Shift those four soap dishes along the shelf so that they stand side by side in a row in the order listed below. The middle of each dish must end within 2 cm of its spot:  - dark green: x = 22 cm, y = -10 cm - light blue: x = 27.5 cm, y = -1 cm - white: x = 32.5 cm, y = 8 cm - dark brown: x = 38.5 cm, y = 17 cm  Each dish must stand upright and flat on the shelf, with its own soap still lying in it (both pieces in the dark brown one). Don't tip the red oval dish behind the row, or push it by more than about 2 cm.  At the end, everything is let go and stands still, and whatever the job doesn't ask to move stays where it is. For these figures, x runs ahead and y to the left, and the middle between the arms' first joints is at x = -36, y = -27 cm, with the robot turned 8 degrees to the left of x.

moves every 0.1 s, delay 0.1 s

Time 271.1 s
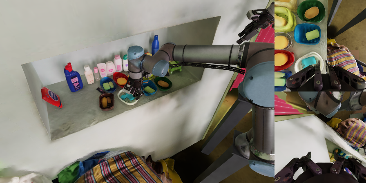C547 R648612452459588522451499413088 L503676398500600500548500412021

L494500496
L497500498
hold
hold
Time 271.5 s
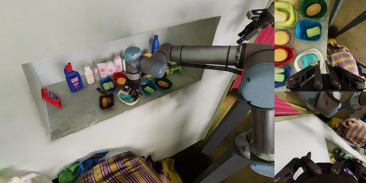C547 R648612452459588522451499413088 L501676397500600500551500414021

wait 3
L500505499500503500500
L500511497500506500500
L499520497500507500500
L499529496500507500500
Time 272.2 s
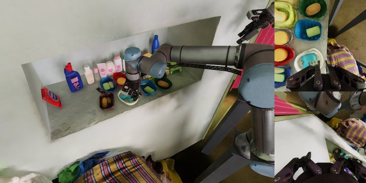C547 R648612452459588522451499413088 L501676396500600500549500413021

L499530497500505500500
L500529498500503500500
L500521498500502500478
L501514499500501500478
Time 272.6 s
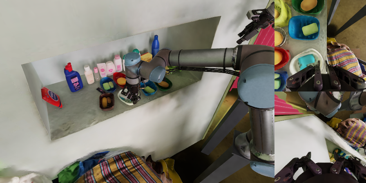C547 R648612452459588522451499413088 L500683396500600500545500411021

L501508499500501500478
L501504500
L502498499500500500490
L503494498500500500495
